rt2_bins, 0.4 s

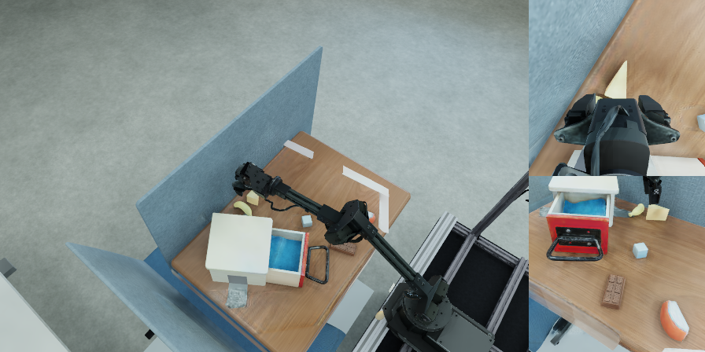R 505 25 67, 15 -21 -97, -81 -59 0, 56. Camera 96 428 967, 38 -42 -82, -75 -67 0

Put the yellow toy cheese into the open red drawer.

0 129 126 115 128 128 128 0
